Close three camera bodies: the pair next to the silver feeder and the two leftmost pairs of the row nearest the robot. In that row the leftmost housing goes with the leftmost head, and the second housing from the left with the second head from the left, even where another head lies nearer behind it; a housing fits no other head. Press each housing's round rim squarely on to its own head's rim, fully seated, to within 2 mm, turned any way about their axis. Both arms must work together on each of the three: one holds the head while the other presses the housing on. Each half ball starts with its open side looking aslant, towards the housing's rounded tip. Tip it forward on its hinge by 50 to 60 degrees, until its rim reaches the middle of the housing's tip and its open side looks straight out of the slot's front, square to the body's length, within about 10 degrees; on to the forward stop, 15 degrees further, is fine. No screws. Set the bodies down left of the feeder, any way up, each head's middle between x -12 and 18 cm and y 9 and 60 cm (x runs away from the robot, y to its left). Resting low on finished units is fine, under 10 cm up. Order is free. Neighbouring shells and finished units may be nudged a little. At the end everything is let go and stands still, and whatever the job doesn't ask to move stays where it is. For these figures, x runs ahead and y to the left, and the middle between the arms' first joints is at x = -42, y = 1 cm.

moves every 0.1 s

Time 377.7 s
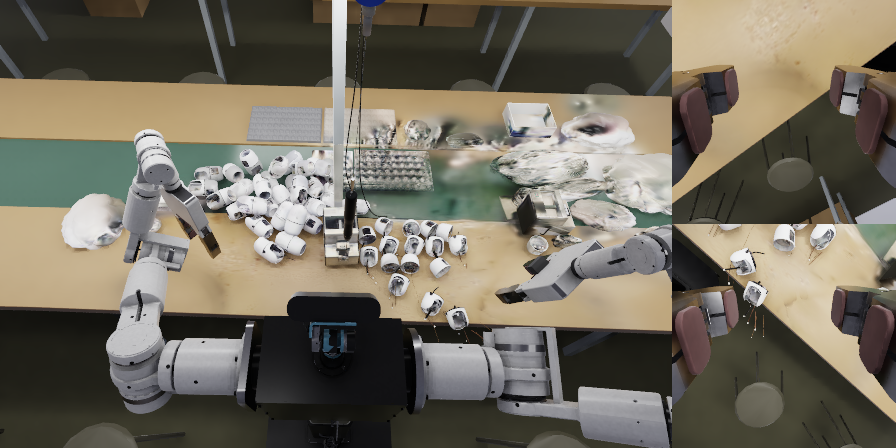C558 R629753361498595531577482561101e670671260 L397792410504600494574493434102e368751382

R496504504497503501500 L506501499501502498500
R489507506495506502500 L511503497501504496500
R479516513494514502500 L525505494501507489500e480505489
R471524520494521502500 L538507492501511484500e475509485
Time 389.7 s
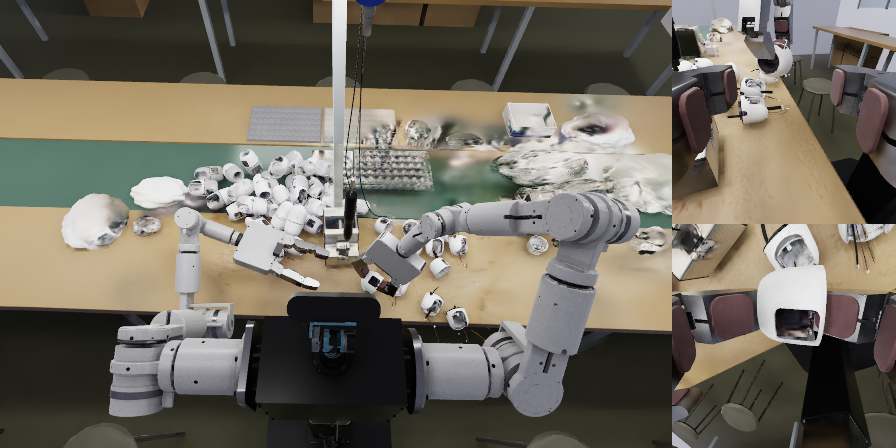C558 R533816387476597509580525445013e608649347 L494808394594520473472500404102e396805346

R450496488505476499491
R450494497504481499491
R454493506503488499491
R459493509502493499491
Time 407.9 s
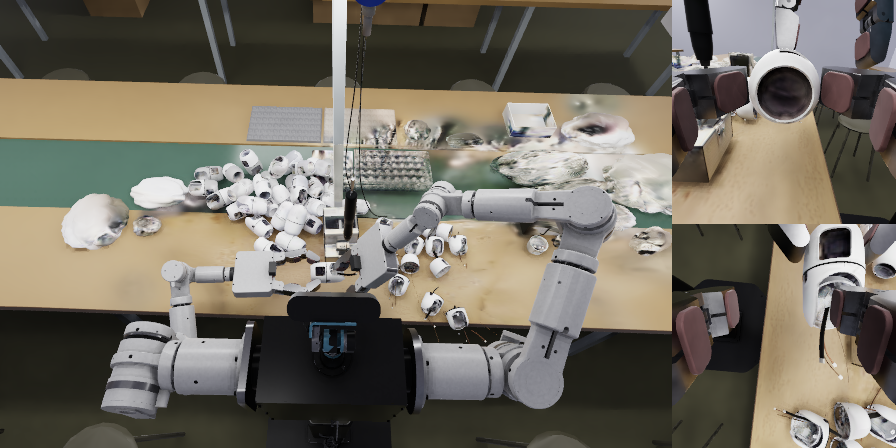C558 R510800378457590499495498600101e631667363 L493807392600501505505496400046e401817309

R493510500500500497500
R495509499
R496508500
R497508499
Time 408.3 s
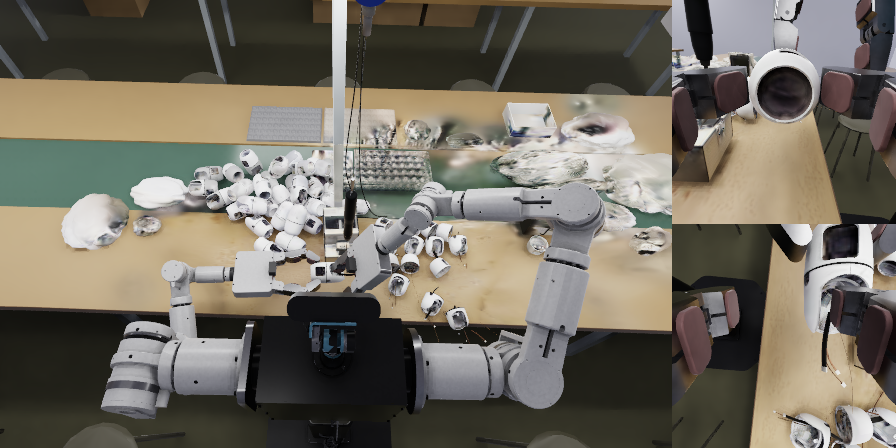C558 R508804378459591499495499600101e626667365 L493808392600501505505496400046e401817309

R498506499
R499505500
R499503500
hold
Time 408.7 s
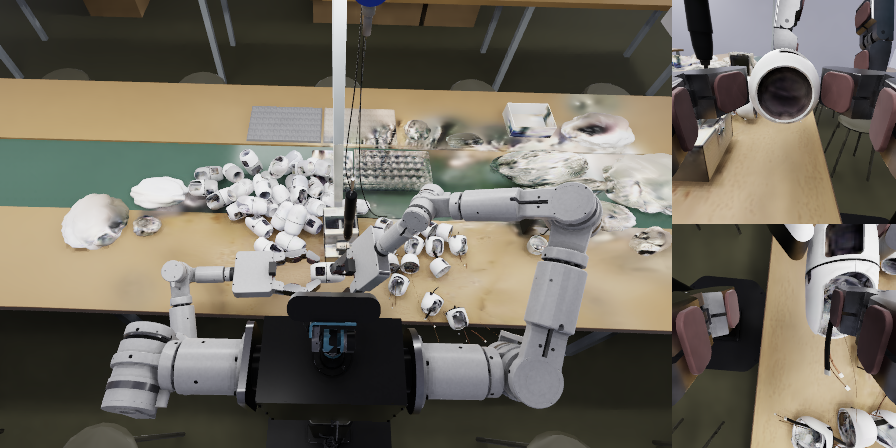C558 R508806378459591499496499600101e625668366 L493808392600501505505496400046e401817309

hold
hold
R499502500501500498500
R499505500501499497500
R499506500500499496500
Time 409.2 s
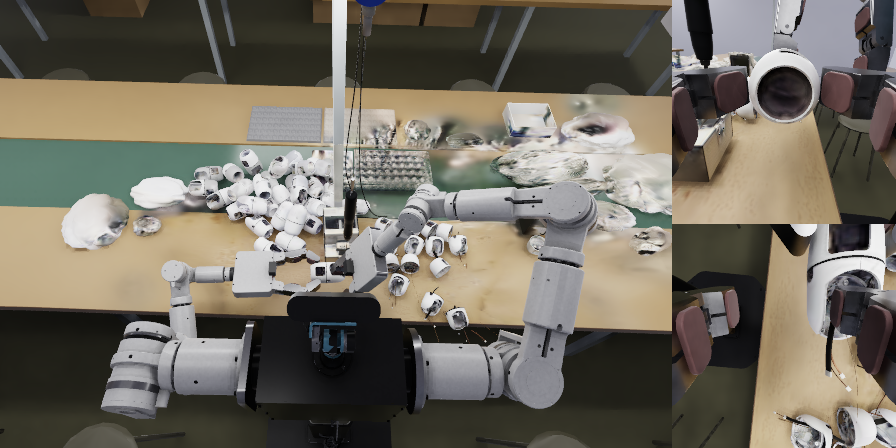C558 R508807378462592499495499600101e621667366 L493808392600501505505496400046e401817309

R499507501500500496500
R499507500500500496500
R500506499500500496500
R502503500
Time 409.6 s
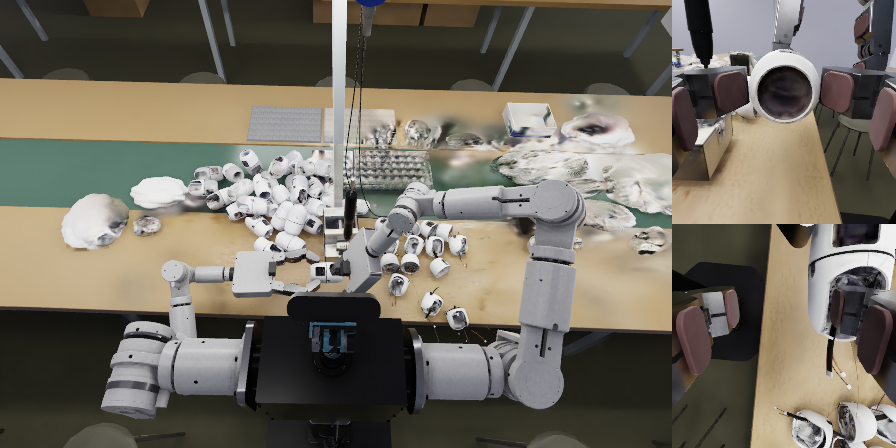C558 R508810378467594499495499600101e616666366 L493808392600502505505496400046e401817309

R504501500
R504495501500500502500
R504490501500500505500
R504484500500500505500
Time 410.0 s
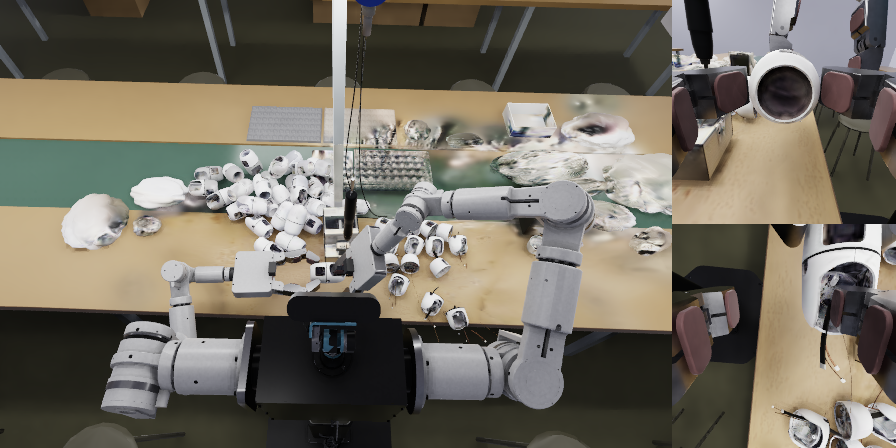C558 R509807380463593500496498600101e622667365 L493808392600502505505496400046e401817309

R504480500500500505500
R508476501500500508500
R512474501499500510500
R513477501499500510500
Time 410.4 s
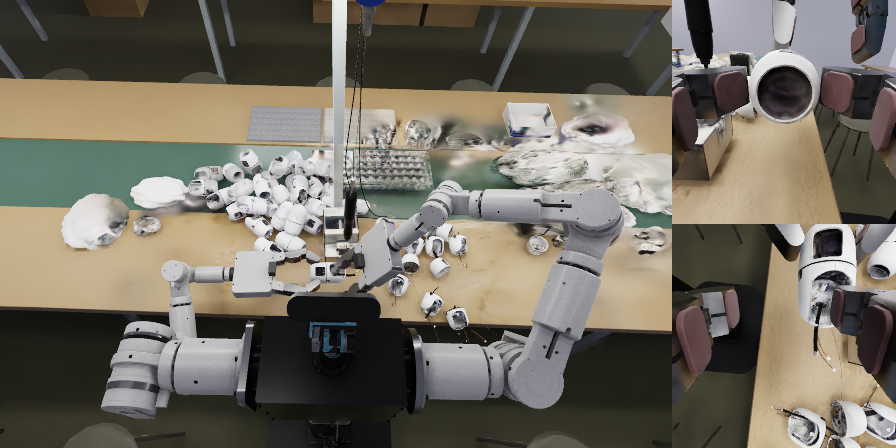C558 R513797379453588499495498600101e637669362 L493808392600502505505496400046e401817309

R512481501499501509500
R508490501499501505500
R503497501
hold
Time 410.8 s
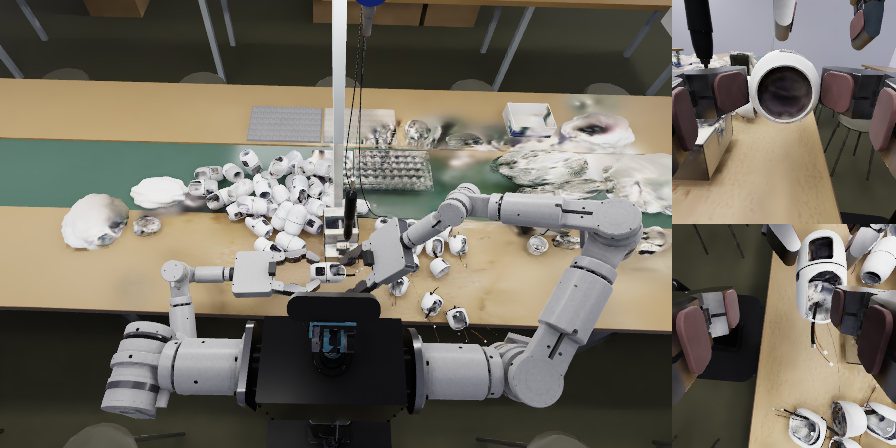C558 R515794380447585499496498600101e648672359 L493808392600502505505496400046e401817309

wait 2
R503502502499503499490 L495500500
R506504506498506498490 L490501499
R513508513497513496500 L479508498500497502490
R518512518495518495500 L471514496501494503490
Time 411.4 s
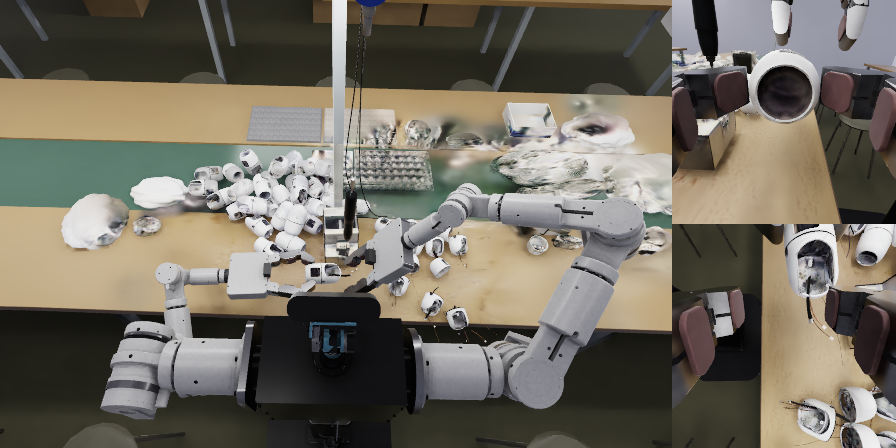C558 R519796382451587502510503599091e645669357 L487809391600503508508496400046e401817307

R524516523494523493500 L465521494501492504490
R528519527493528491500 L463526493501491505490
R530519529493529490500 L470529496501491504490e569490516
R530519529492529491500 L479529500501491503490e534494499
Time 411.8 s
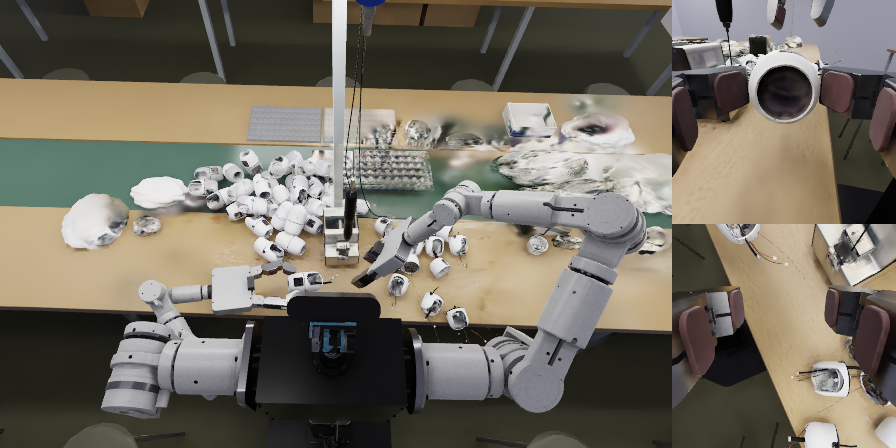C558 R530804393464593510550510586091e635661355 L473821388598509519519500402047e415815306

R530520530492529491500 L488531501500495501490
R531521531492530490500 L494536499
R530520531492529490500 L498530502
R529520530493529491500 L499525504e484503492
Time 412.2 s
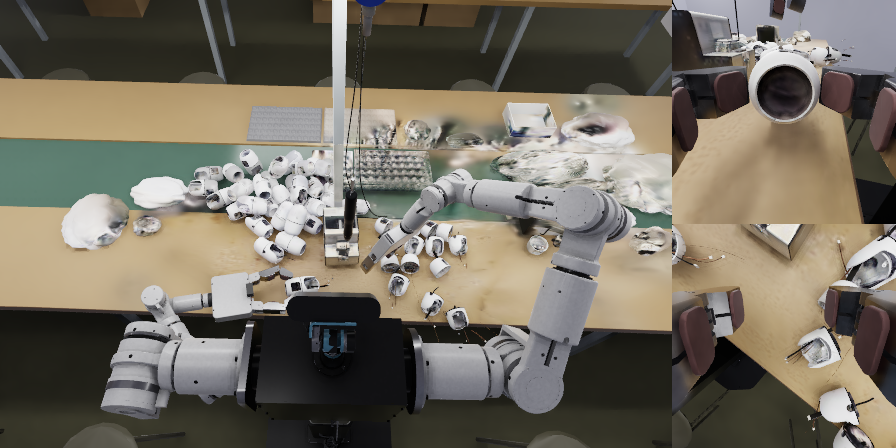C558 R543812406482598510584510554091e619658357 L471834390597509522522500402047e414815304

R528519530493529491500 L500517506e483503492
R529520528492528491500 L500514503
R525518525493524492500 L500508504
R521515521494520493500 L500504503
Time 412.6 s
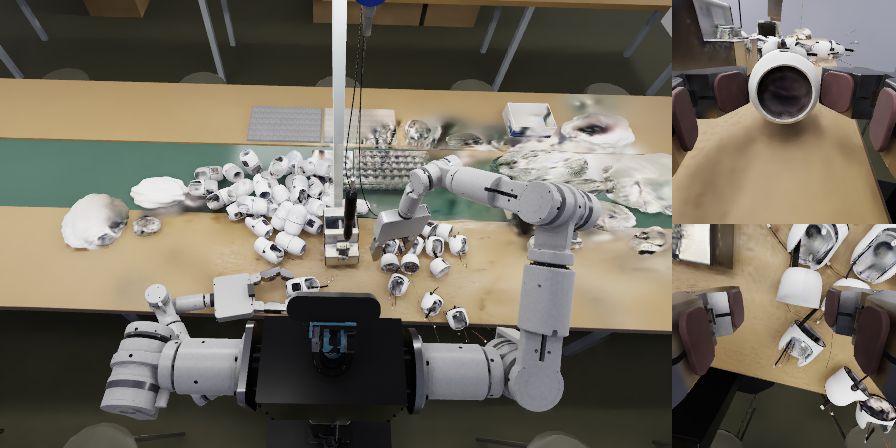C558 R555819417497600503599503516091e606663363 L471839391597509522522499402047e409816303

R513511515496514496500 L500502501e492501492
R508507509498509498500 Le490501490
R504503504499504499500 L500502498
R501501501
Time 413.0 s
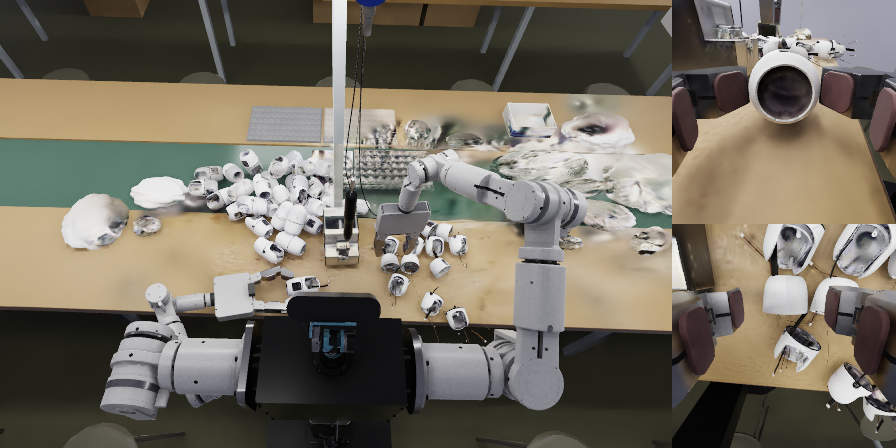C558 R558822421500600501600500505091e602667367 L471840391597509521522500402047e407817302

hold
hold
hold
hold
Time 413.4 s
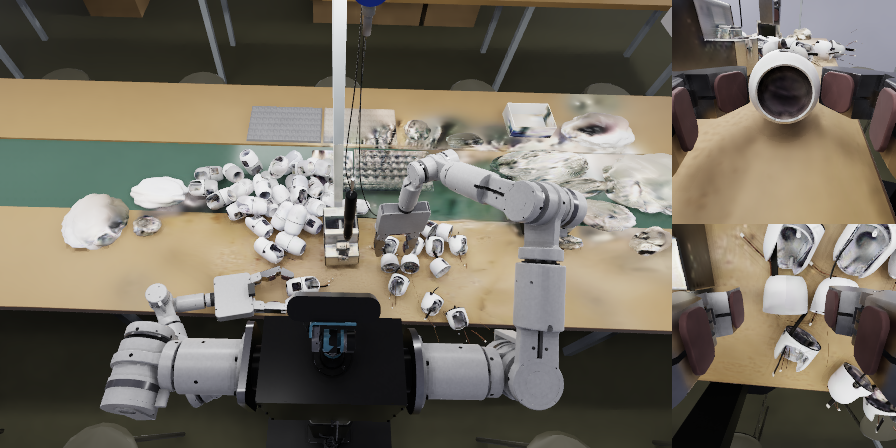C558 R558822421500600501600500505091e602667367 L471840392597509522522500402047e407817302

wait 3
R498509501500500500492 L500500500500499500540
R496518501500500500492 L500500500500499500540
R496527500 L500500499500500500540
R495532501 L500500500500500500527e492501495
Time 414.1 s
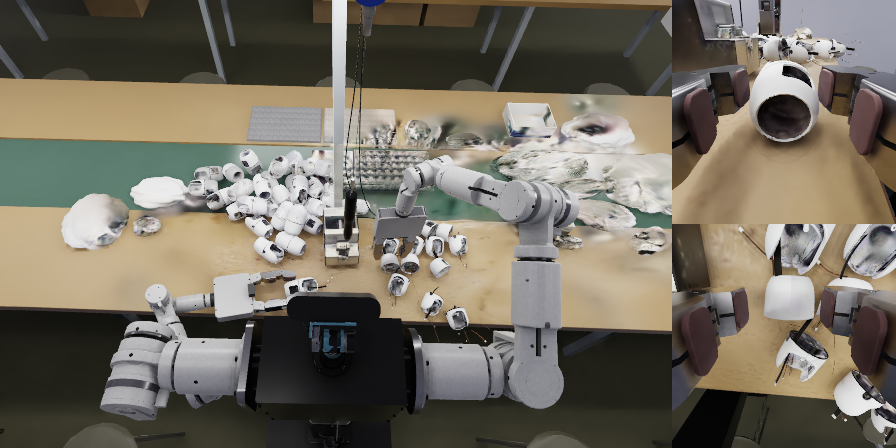C558 R556830420500600500600500505083e600671370 L471839392597509522522500403085e407817301

R496528499 L500500500500500500529e491501493
R497522498 L500501498500500501510
R495516499 L498494500
R493513499 L497489500
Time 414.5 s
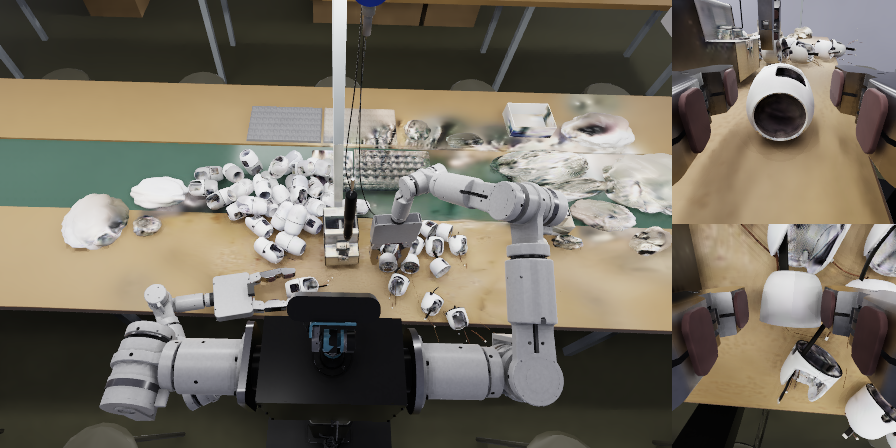C558 R555838420500600500600500505083e598676373 L470838391597510522522500402102e405817300

R495514499 L494476499
R498518499 L492465498e488501494
R499516499 L494457499e488501495
R500513499 L495453498
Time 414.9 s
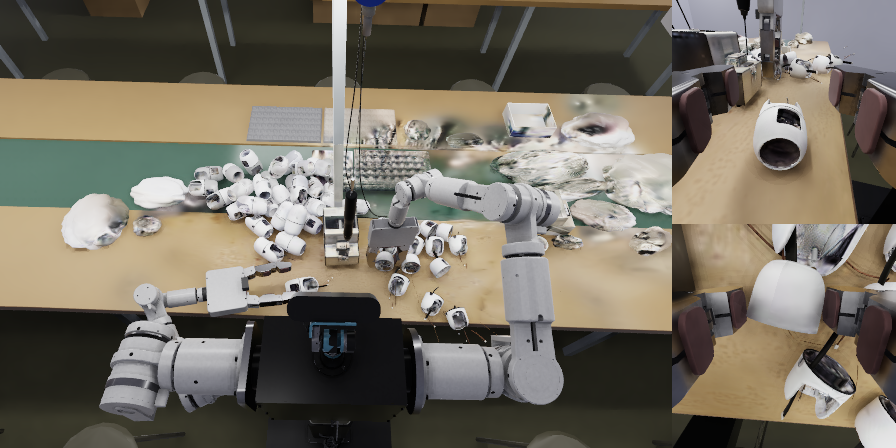C558 R553845420500600500600500505082e596680375 L467824390597510521522499402102e407815302

R501507499500501499460 L498463499
R500502500500501499460 L502467508502498498500e579459595
R499500500500500500460 L506473509502499496500e527479539
R500500500500500500460 L499493506
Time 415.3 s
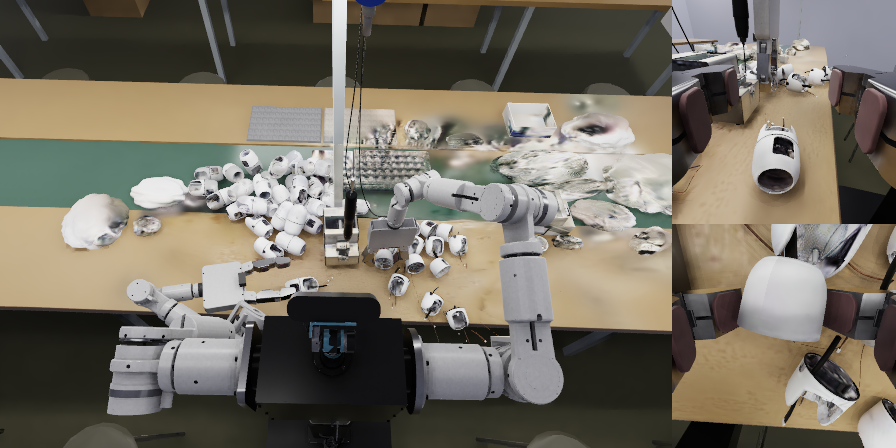C558 R553846421501600500600499504052e595681376 L468814390597508521522499402102e431805329

R500500500500500500460 L498500503
R500500500500500500460 L498500502
R500500500500500500460 L498500502
L498500502
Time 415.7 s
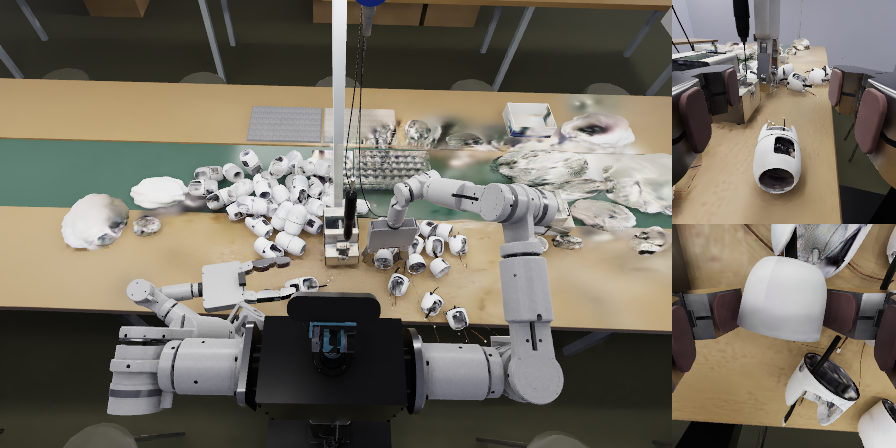C558 R553846421501600500600499504052e595681376 L467814390597508522522499402102e431805329

hold
hold
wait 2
R500499499 L501499501497500500500
R500498498 L503498501494501500500
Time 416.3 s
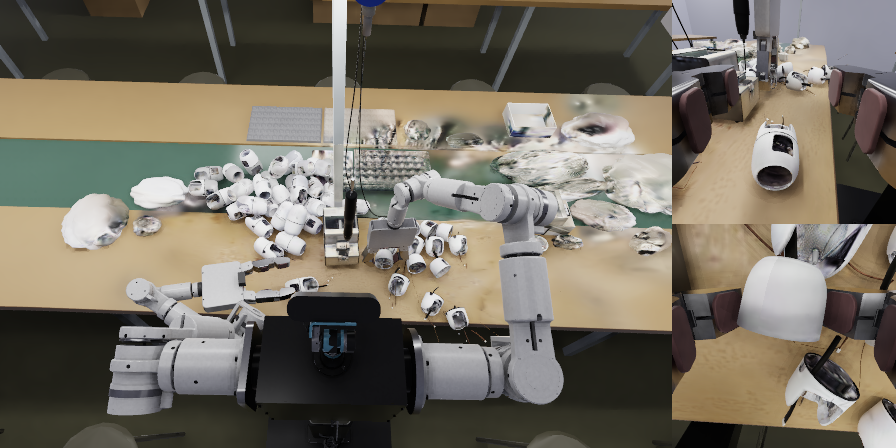C558 R553846421501600500600499504052e595680375 L467814390597510521521496402102e431805330

R500495497 L506496503487503500500
R500493496 L509495504481504500500e495498511
R500487495 L511492505476505501500e494497513
R500481495 L513493504472505503500
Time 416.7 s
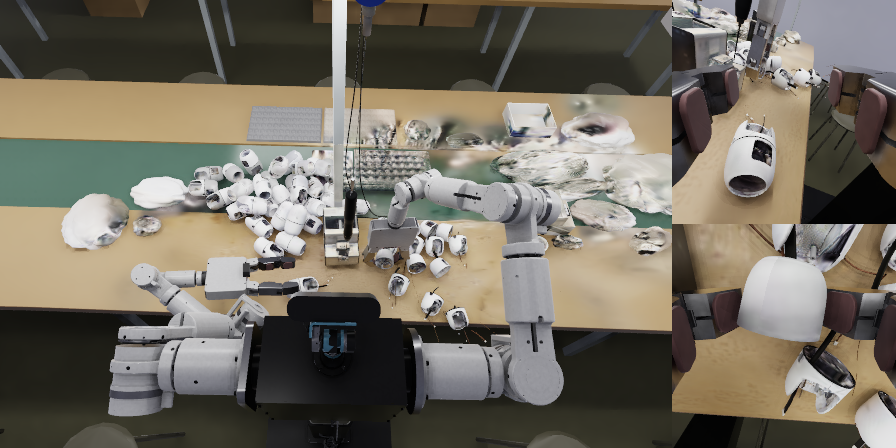C558 R553842419501600501600499504052e596677373 L471812392598516511516465408102e430803336

R498472495501497501490 L514492506471504504500
R495465495502494502490 L514491506471503505500e498492518
R489462492503487503490 L514490506471502505500e493495515
R484461489505482504490 L514493504470503504500
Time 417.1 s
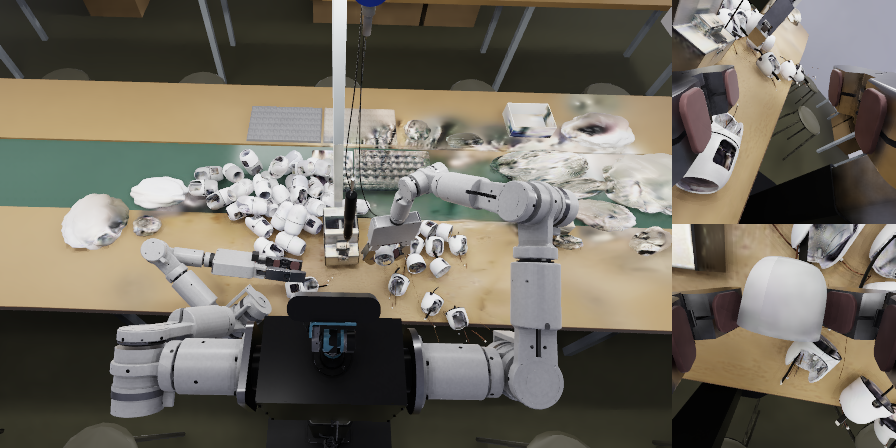C558 R550828416497600504598502519052e601668367 L477809394597525498517428433102e429799344

R477467483507476506490 L514492505470504503500
R472473479508470507490 L514491506470504503500e487492519
R470483475508469507490 L518493504472503502500e486498511
R469489474508471507490 L519498499473504503500
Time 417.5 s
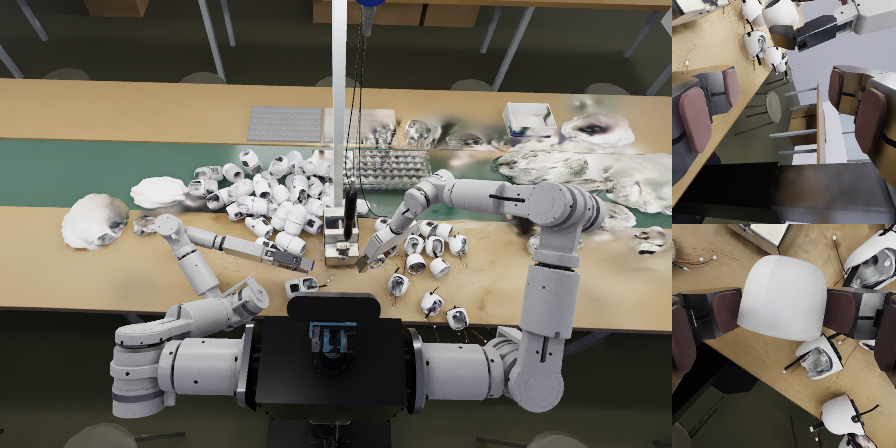C558 R539819407485598511581506559052e611660361 L484806395595524482518406470102e426795351

R469494472508470506490 L522499497477503502500
R468496471508469507490 L524500497481502501500e495503499
R468497471507469507490 L520502496487502501500e490510494
R469497471507470507490 L512505494493502501500
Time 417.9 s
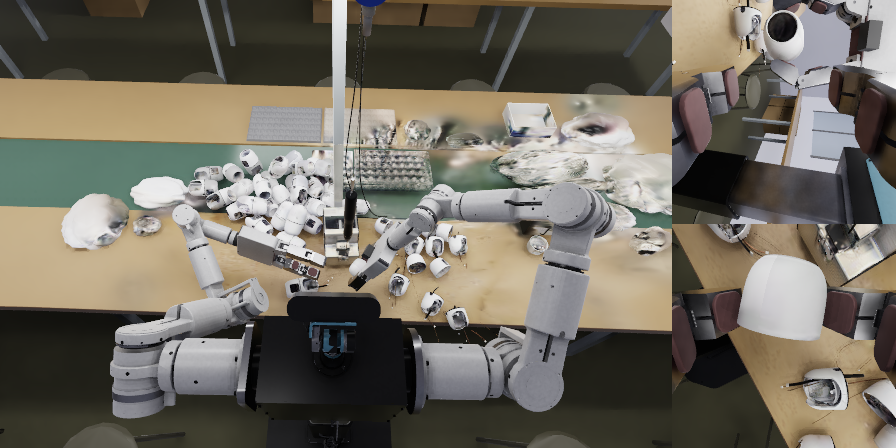C558 R525817396470595512545502590052e619662361 L493806394594521473520402492102e425796352

R468497475506474506490 L506503497497501500500
R468496479506476505490 L502501499e487509494
R468495488504483504490 Le481512492
R468495494502490503490 L498503499
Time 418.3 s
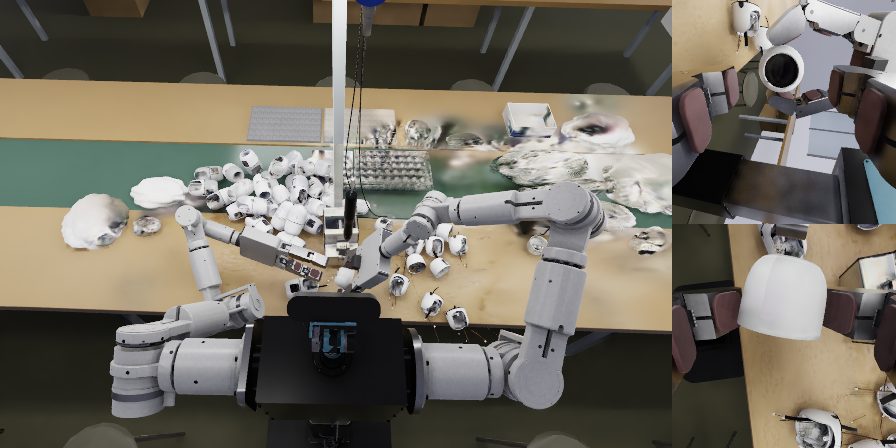C558 R512815389460591508516498599052e622667366 L494806393594520472519402494102e421798350

R471495501501495502490
R475495504 Le485508494
R483497504 Le478511492
R489498502 L499503497
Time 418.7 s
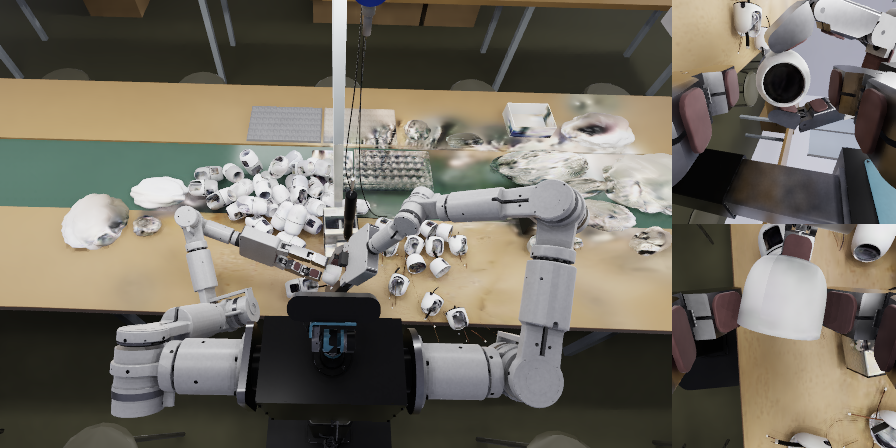C558 R503813390459591508513497599052e616669369 L494807393594521472520402494102e417800349

R495499501
Le489505496
Le489505496
hold
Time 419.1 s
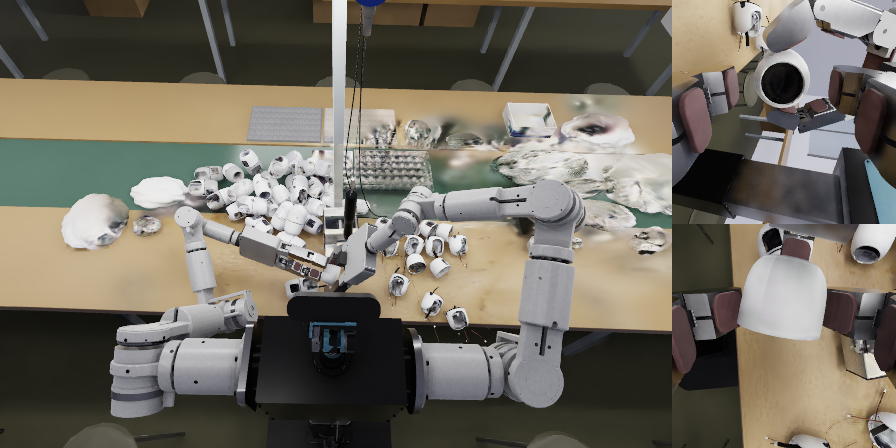C558 R502813391459591508513497599052e616669369 L494807393594520472520402494102e415801349

hold
hold
hold
hold
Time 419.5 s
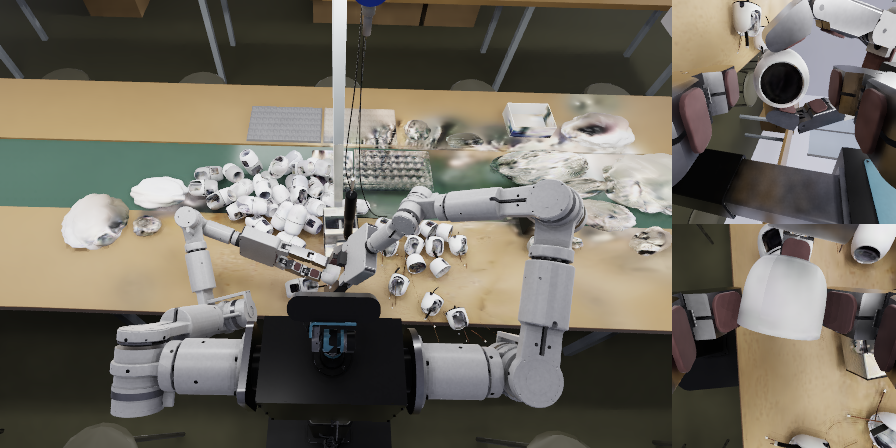C558 R502813391459591508512497599052e615669369 L494806393594520472519402494102e415801349

hold
hold
R496499502
R492497504500500499490
R488496505 Le486505496
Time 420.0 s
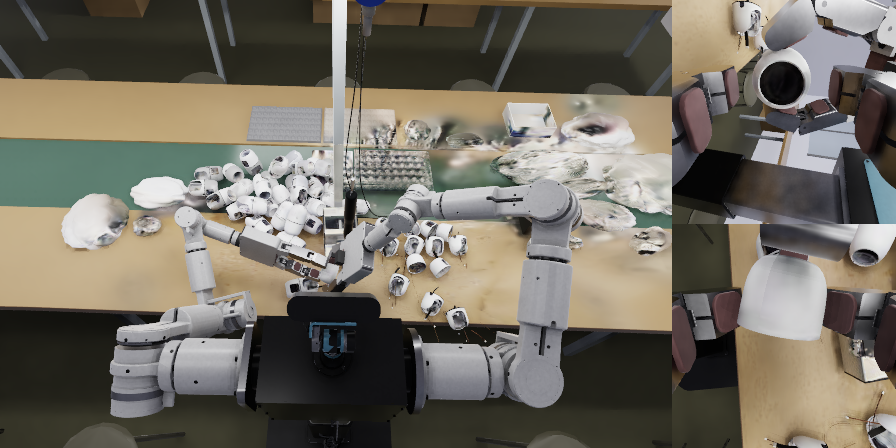C558 R500813392459591508513497599052e613669369 L494806394594520472519402494102e414801349

R485496506500500498490 Le481506495
R487497506 L498503499
R488497505
R493498503 L501499500500500500460
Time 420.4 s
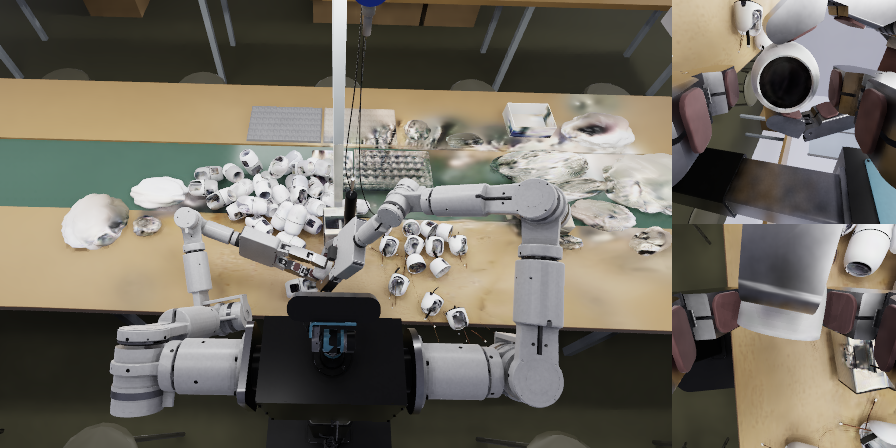C558 R495811394461592508513497599052e608670370 L494807393594521472520402494087e410803348

R496499501 L501499500500500500460e480505495
R497499501 L500500500500500500460e478506495
R495499501 L498503499500500501460
R495500501 L499501499500500500462
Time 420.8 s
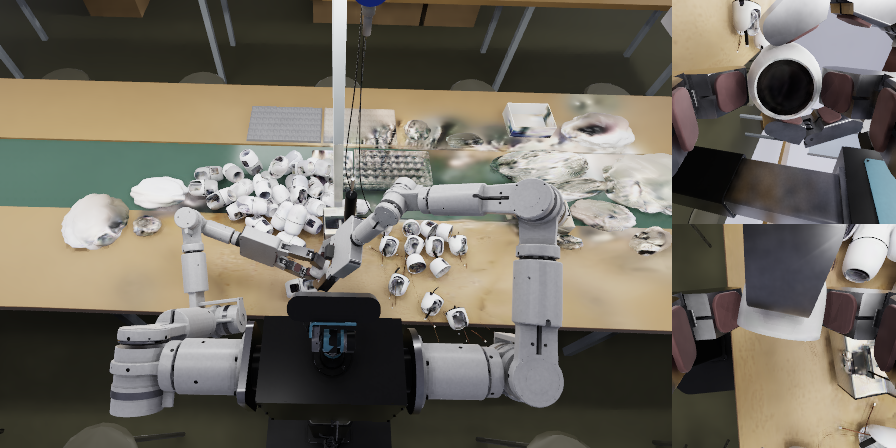C558 R493810395461592508513497599051e606670370 L494806393594521472520402494048e406804347

R496500501 L500500500500500500464
R498500500 L501499500500500500464e487502497
L500500500500500500464e488502497
hold
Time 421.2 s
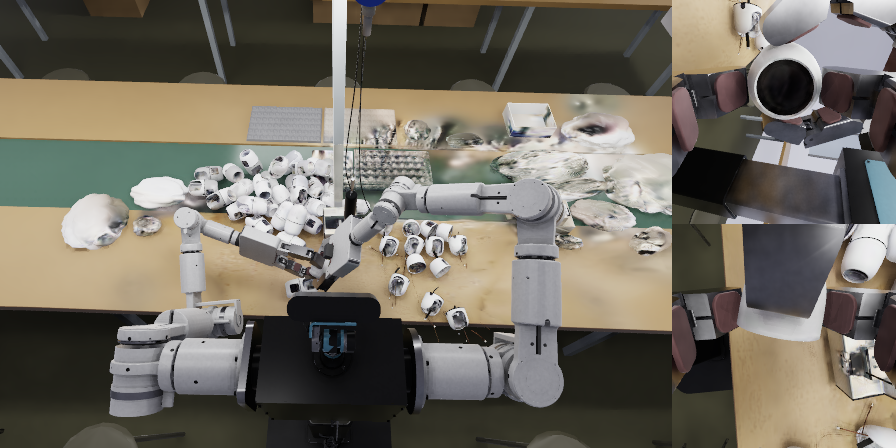C558 R493811395461592508513497599051e606670370 L494807394594521473520402494048e403804347

hold
hold
hold
hold
hold
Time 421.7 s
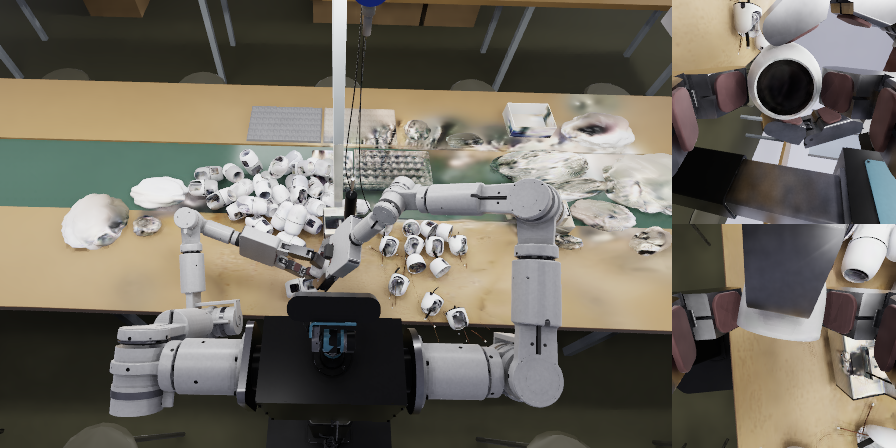C558 R493811395461592508513497599051e605670370 L494807394594521472520402494048e403804347

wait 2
R500500501500500499540
R500500501500500499540
R499500499500500500540
R500500500500500500508
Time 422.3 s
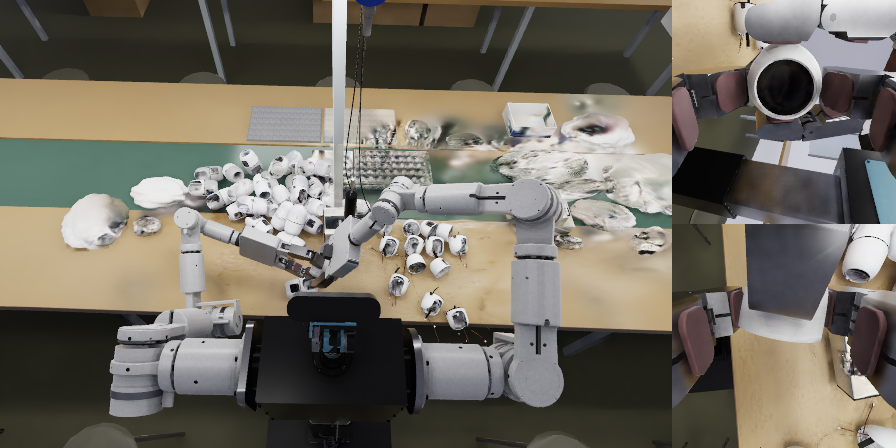C558 R492811395462592508513497599087e605670370 L494807394594521473520402494048e403804347

R501500501500500500506
hold
hold
hold
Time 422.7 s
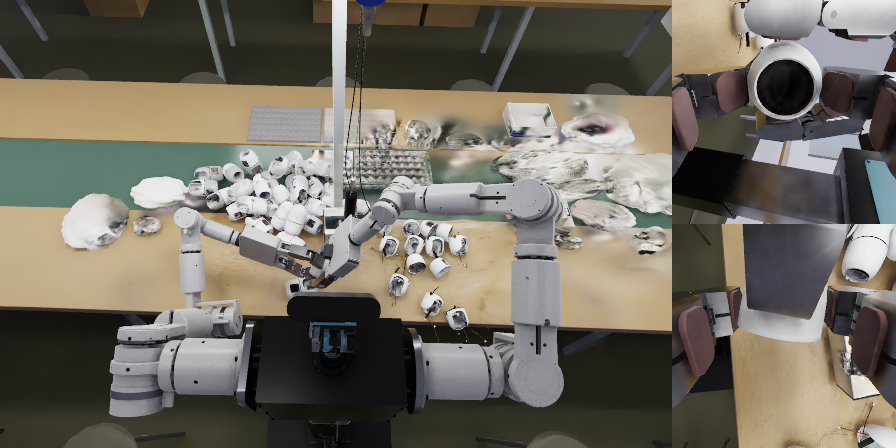C558 R493811395462592508513497599091e605670370 L494807394594521473520402494048e403804347

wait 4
R504501498
R509502497
R520504495
R529505493500502500500
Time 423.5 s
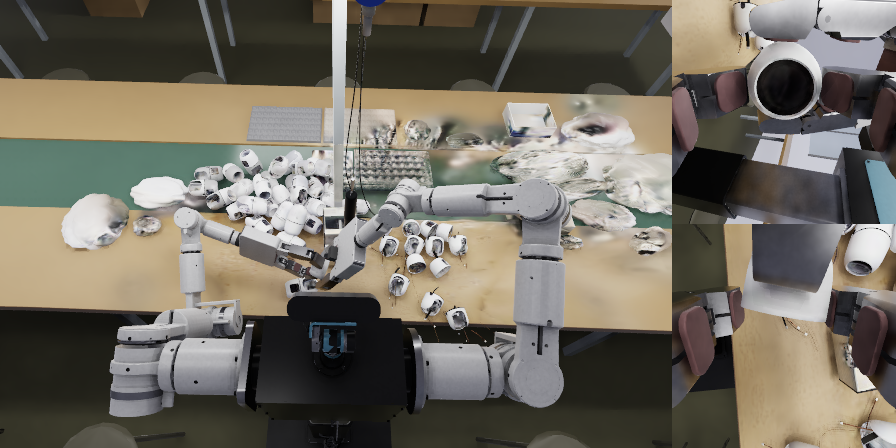C558 R498812393461592508513497599091e609669369 L494807394594521472520402494048e402804347

R536506493498509499500 Le490502498
R540507495497514498500 Le488502498
R540506500496521497500 L499501499506501499490
R538506502494528497500 L501499500513503496490
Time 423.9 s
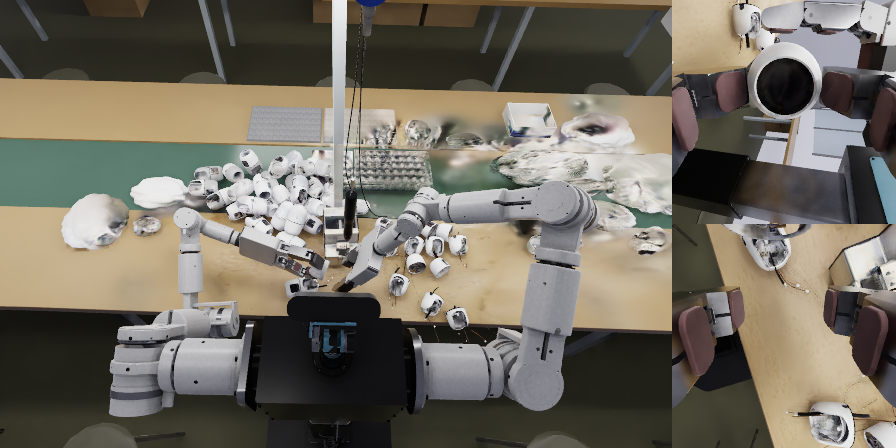C558 R514815392467594512539502592090e614662362 L494807393594521473518403487048e400804346

R538505503493531497500 L501499500523505493490
R538505504493532496500 L500500500531506491490
R538505505493533496500 L500499500532507491490
R539506505493533496500 L501499500531507491490
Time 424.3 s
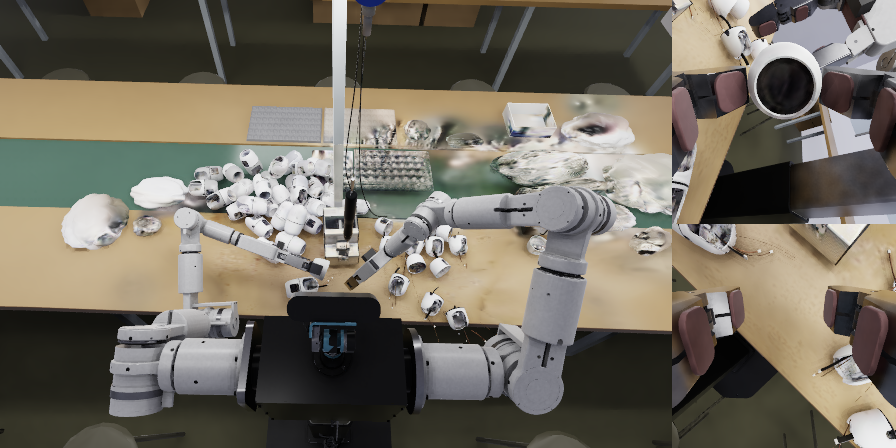C558 R530817393478596515578508562090e609654354 L494807393594521473502417444048e400804346

R539506505493533496500 L500500500531507491490e490501499
R537505504493532496500 L500499500532507491490e489501499
R537505504493532496500 L500500499532507491490
R537506504493532496500 L501500499531506491490
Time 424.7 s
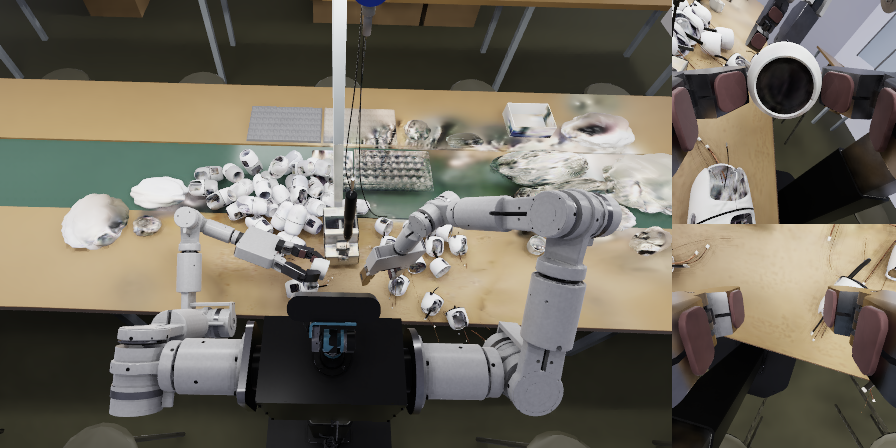C558 R546820393490599512598508516090e603651349 L494807394594521473485454413048e398804347

R537506505493532496500 L501499500531506491490
R537505505492532496500 L500499500532507491490
R534505505493529496500 L500499500525506493490
R530505505494526497500 L500499500517504495490
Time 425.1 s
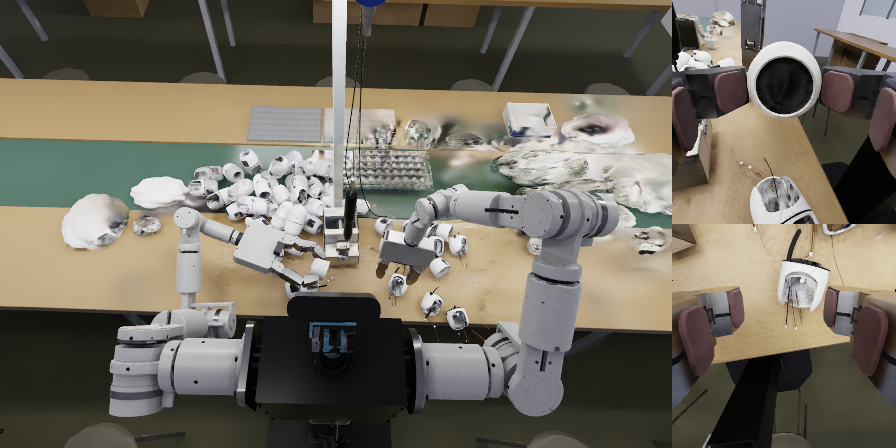C558 R560822395499600503595502470090e600651349 L494806394594520473474495404048e398804346

R520503503496518498500e502504506 L501500500509502497490
R512502502498510499500
R505501500499504500500
hold
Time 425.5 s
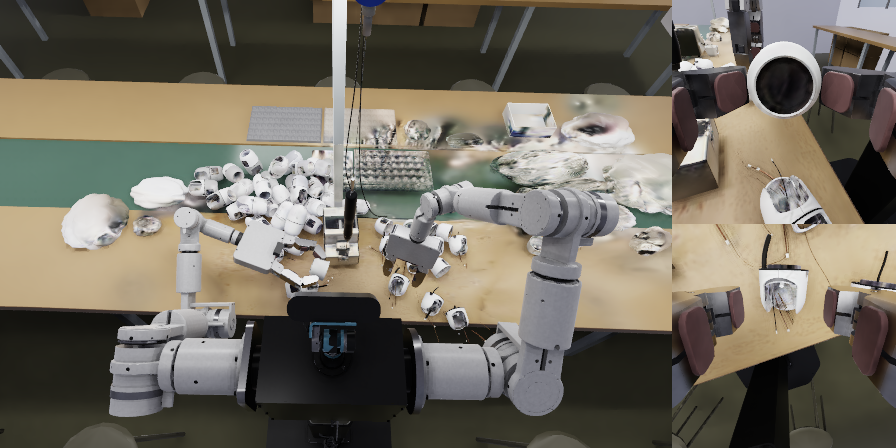C558 R565822395501600500591500458090e600652351 L494806394594520473472500404048e398804346

hold
hold
hold
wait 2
R500508501
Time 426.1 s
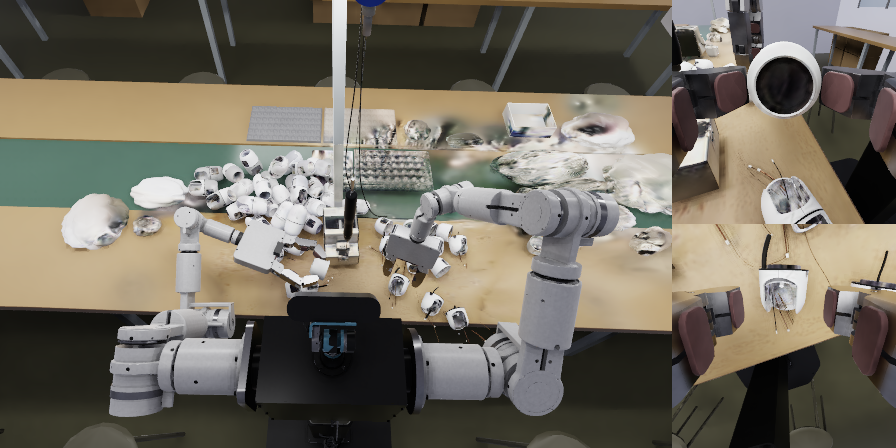C558 R565823395501600500590500457090e600653352 L494806394594520473472500404048e397804347

R499517502
R500527501
R500533501
R500533499
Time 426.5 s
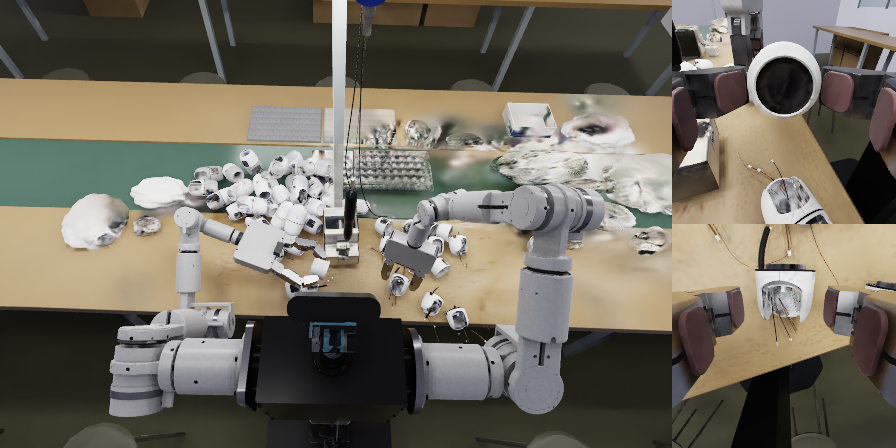C558 R564834396500600500590500457090e599658358 L494806394594520473472500404048e397804347

R501531498
R501526498
R500522498
R500516499
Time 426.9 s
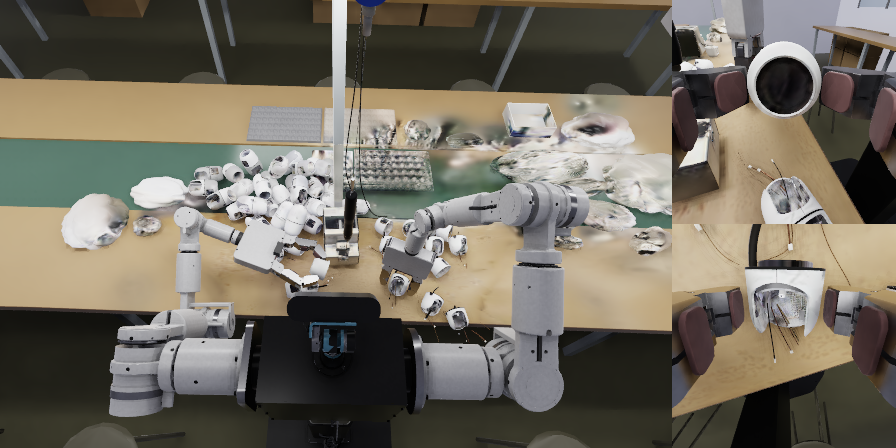C558 R565844396500600500590500457090e597664364 L494806394594520473472500404048e397804347

R501512499
R501506499500500500460
R500502500500500500460
R500500500500500500460
